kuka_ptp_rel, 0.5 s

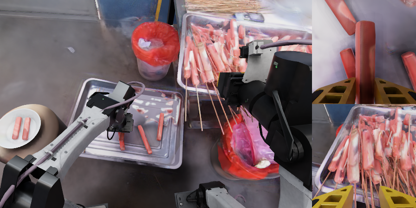R joints 0 65 109 -76 3 2, 247 -238 636, 86 -5 -52, -6 -100 0, 27. L joints -32 95 73 -57 0 -21, 290 48 301, 18 -11 -98, -20 -98 7, 17. Camera -3 4 996, 47 -12 -87, -14 -99 6

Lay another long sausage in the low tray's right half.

R: GRIP(27.5)
L: PTP_REL {A1 -7.17, A2 8.81, A3 4.01, A4 9.34, A5 5.34, A6 -6.11}
L: GRIP(14.1)
